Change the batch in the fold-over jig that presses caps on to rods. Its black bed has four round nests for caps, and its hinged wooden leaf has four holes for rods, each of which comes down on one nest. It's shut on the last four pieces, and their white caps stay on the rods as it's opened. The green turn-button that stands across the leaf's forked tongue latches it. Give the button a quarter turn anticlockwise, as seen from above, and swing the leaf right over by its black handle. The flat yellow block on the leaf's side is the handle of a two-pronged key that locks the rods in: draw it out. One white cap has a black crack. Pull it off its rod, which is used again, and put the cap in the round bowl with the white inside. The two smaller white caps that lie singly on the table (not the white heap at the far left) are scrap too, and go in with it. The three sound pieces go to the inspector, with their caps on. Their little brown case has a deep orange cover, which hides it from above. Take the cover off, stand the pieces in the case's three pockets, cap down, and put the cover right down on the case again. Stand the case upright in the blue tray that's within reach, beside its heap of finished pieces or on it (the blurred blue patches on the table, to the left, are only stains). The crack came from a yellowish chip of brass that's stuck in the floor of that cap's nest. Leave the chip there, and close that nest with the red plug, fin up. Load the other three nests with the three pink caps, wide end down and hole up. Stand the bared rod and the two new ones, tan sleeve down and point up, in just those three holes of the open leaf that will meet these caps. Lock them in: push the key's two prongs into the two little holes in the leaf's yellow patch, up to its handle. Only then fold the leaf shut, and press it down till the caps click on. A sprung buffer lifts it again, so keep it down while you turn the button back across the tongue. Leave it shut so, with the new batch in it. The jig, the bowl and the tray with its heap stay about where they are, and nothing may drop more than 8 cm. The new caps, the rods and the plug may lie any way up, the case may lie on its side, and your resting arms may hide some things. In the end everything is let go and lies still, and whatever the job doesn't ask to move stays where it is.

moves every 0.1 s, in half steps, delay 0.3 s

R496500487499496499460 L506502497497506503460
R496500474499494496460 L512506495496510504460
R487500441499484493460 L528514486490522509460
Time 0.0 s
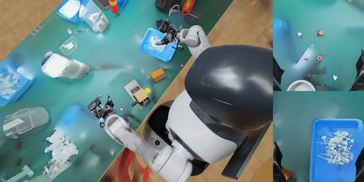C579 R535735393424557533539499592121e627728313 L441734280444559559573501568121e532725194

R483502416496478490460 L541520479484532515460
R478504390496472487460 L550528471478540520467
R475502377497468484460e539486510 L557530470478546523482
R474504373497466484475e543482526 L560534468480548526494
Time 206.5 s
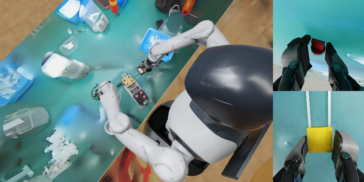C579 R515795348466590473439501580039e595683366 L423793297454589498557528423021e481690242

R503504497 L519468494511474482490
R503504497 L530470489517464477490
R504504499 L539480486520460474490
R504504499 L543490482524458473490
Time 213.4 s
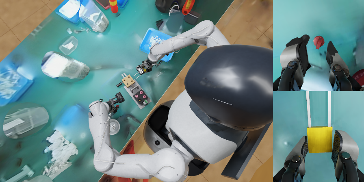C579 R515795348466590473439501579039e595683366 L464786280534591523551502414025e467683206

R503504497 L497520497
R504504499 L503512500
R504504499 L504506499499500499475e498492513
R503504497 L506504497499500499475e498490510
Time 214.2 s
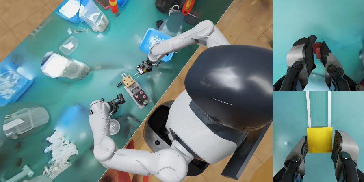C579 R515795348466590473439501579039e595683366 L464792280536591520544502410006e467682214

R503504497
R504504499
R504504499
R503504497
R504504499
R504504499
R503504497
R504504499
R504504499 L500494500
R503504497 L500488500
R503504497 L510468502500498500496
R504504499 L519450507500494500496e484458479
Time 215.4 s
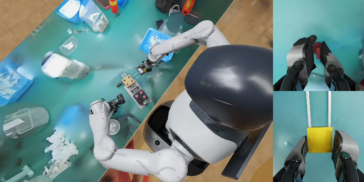C579 R515795348466590473439501579039e595683366 L464792280536591520544502410005e466681214

R504504499 L546432518501490499496e482450471
R503504497 L567428517499490501496
R503504497 L599438523500488500496
R504504499 L617448531503486500496
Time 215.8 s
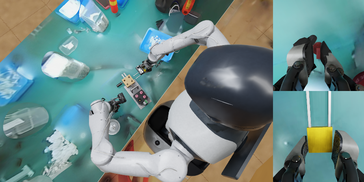C579 R515795348466590473439501579039e595683366 L468785280535591521548502412005e464677210

R504504499 L623468529503486497496
R503504497 L619480527500488497496
R503504497 L605498518500490497496
R504504499 L594510515500492497496
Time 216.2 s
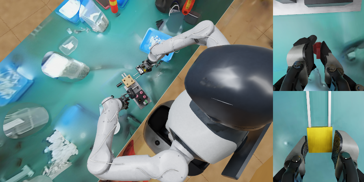C579 R515795348466590473439501579039e595683366 L487774286531592525557503418005e463672205

R504504499 L555518504
R504504499 L531516499
R503504497 L509512498
R503504497 L506506497
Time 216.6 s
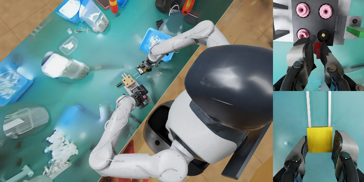C579 R515795348466590473439501579039e595683366 L505774290530591528564503423005e464675208

R504504499
R504504499
R503504497
R504504499
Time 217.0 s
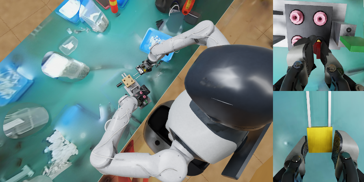C579 R515795348466590473439501579039e595683366 L507775290530591528564502423005e464676209

R504504499
R503504497
R504504499
R504504499 L501502501
R503504497 L503502500501500499496
R503504497 L504506502503500497496
R504504499 L504508502504498496496
R504504499 L501512499
R504504499 L499516499
R504504499 L497516500
R503504497 L500514500
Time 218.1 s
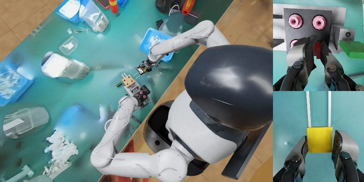C579 R515795348466590473439501579039e595683366 L509777290532590530564503423005e465677209

R503504497 L500510500
R504504499 L500506500
R504504499
R503504497
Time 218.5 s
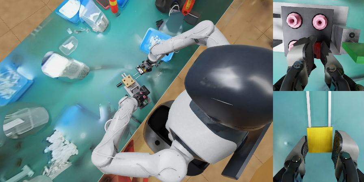C579 R515795348466590473439501579039e595683366 L508779290532590530565503424005e465679209

R504504499
R504504499
R503504497
R504504499
R504504499
R503504497
R501494499 L500500500500500500514
R499486499 L500500500500500500509
R490470492 L500494500500500500505
R479456489 L499488501
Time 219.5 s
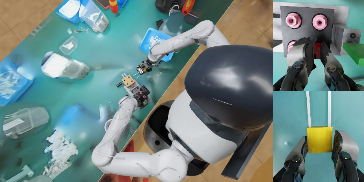C579 R515795348466590473439501579039e595682367 L508780290532590530565503424006e465679209

R475462487 L484470509504502502500
R475472490 L471454518508504503500
R485486495 L440448538518504505500
R489490497 L417450551525506507500
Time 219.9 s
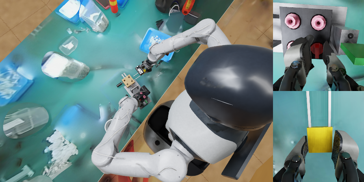C579 R514790346467590473439502579039e596680367 L508779290532590530564502423014e465678209

R493494498 L392472560526506508524
R494494500 L385490564528506507524e504514502
R494494500 L385512561525504507515e509530516
R494494500 L392528560527502506500
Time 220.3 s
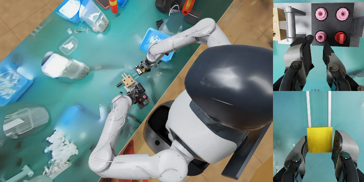C579 R512788345467590473439502579039e595679367 L496770298532586540560515421018e464675207

R493494501 L407548552525502504500
R493494501 L417562543524502505500
R493494501 L446562524515502505500
R494494503 L468556513508502503500
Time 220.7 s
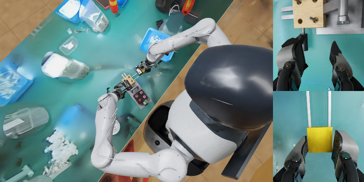C579 R512788345467590473439502579039e595679367 L474773312530577556555534424037e465679211

R494494503 L487530506
R496496501 L494512500
R497498500
R497498500
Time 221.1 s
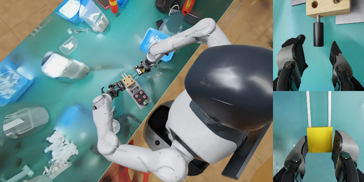C579 R512788345467590473439501579039e595679367 L464783317530571564553544427037e470686220

hold
hold
hold
hold
